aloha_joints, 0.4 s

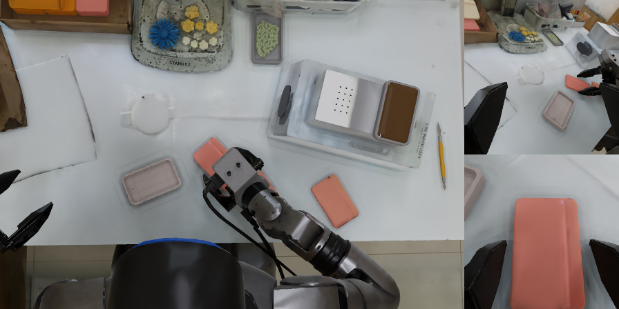R joints -5 -42 41 -35 34 39 -13, 183 -55 16, 52 48 -71, 68 -73 0, 68. L joints 34 35 65 -31 -54 47 -72, 138 228 187, 68 -69 -25, -58 -71 40, 75. Camera 150 -4 888, 6 -8 -99, 0 -100 8
[0.602, 0.607, 1.130, -0.537, -0.937, 0.820, -1.257, 0.92, -0.087, -0.741, 0.716, -0.612, 0.588, 0.683, -0.219, 0.83]

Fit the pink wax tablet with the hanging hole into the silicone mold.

[0.602, 0.607, 1.130, -0.537, -0.937, 0.820, -1.257, 0.93, 0.266, -1.045, 0.538, -0.845, 0.584, 0.454, -0.206, 0.85]
